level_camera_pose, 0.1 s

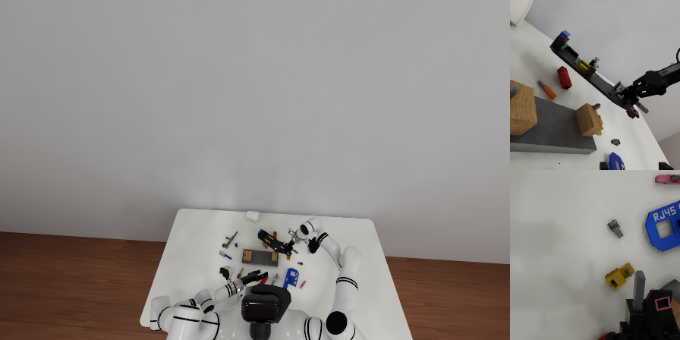R 197 1212 465, -18 98 11, -67 -4 -74, 14. L 36 1224 317, 81 41 42, 56 -74 -36, 62. Camera 1338, 0 75 66, 100 0 0
R549803366482598511433496426014 L509806329581541542556426464062

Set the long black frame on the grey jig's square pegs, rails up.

R544802366477597509446495416000
